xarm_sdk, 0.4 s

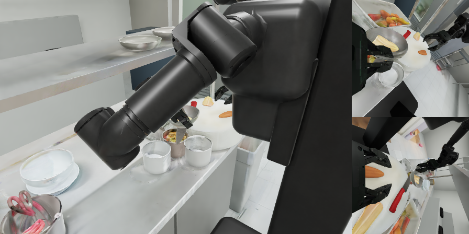R 249 -297 179, 19 84 -51, 95 -28 -11, 60. L 266 -58 169, -1 -68 -74, -82 43 -38, 8. Camera -227 663 685, 54 -69 -48, -79 -61 -1
right.set_servo_cartesian([249.3, -296.7, 179.4, -167.9, -58.7, 63.4])
right.set_gripper_position(538)
left.set_servo_cartesian([266.4, -58.5, 169.5, -152.8, -34.0, -133.5])
left.set_gripper_position(76)

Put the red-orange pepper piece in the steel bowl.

right.set_servo_cartesian([221.6, -335.5, 169.8, -172.6, -59.5, 62.3])
right.set_gripper_position(545)
left.set_servo_cartesian([266.6, -58.4, 169.4, -152.8, -34.0, -133.6])
left.set_gripper_position(0)
